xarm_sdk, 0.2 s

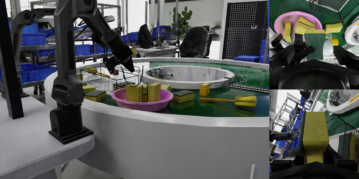R 388 -113 201, 65 73 -18, 27 -44 -85, 28. L 366 -39 249, 31 -58 -75, 92 38 9, 85. Camera -315 -960 327, 65 72 -25, 74 -67 0
right.set_servo_cartesian([388.0, -112.5, 201.4, -101.6, -29.3, -36.0])
right.set_gripper_position(274)
left.set_servo_cartesian([366.2, -38.8, 248.9, 173.3, 40.6, 108.2])
left.set_gripper_position(850)

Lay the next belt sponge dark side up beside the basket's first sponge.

right.set_servo_cartesian([388.0, -112.7, 201.4, -101.6, -29.3, -36.0])
right.set_gripper_position(147)
left.set_servo_cartesian([380.9, -62.1, 223.1, 172.9, 41.3, 108.0])
